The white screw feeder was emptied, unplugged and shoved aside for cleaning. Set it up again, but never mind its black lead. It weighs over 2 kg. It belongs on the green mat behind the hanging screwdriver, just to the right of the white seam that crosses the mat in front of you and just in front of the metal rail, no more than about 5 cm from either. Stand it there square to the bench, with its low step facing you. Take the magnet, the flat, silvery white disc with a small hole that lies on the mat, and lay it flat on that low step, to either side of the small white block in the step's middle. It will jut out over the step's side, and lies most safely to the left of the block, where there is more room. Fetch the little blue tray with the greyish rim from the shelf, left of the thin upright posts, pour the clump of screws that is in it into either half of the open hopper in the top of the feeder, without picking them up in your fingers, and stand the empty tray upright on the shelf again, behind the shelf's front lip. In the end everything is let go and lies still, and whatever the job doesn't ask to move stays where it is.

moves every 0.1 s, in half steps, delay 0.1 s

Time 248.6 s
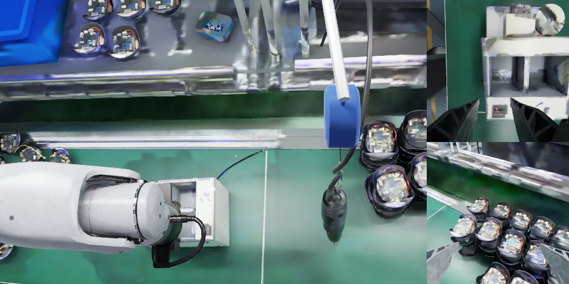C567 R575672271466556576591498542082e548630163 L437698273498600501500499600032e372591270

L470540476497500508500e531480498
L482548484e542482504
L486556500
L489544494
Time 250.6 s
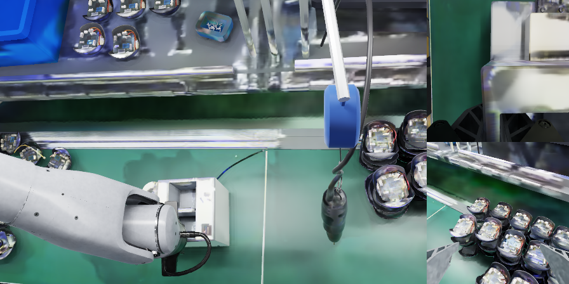C567 R575672271466556576591498542082e548630163 L431722270494600500500500600007e389594277

L501500501500500500493
hold
hold
hold
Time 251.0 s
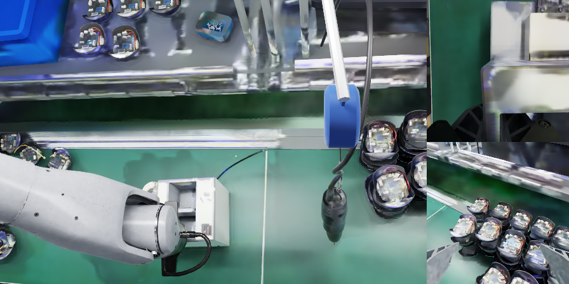C567 R575672271466556576591498542082e548630163 L431722270494600500500500600007e389594277

hold
L501498501
L501496501
L501494501
L501490499
L503486500
L506482503501498499494
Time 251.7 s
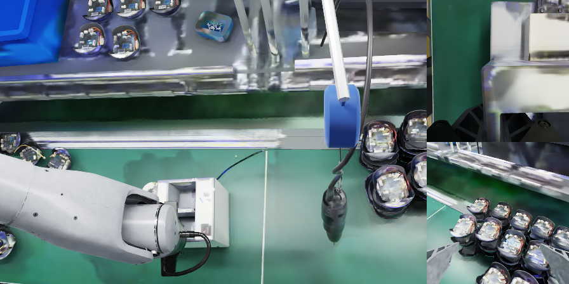C567 R575672271466556576591498542082e548630163 L431721269494600498500502600007e389593276

L519478509503492497494
L531476515506486497494
L549480526506480497494e531486493
L560482529506474497493e544488494
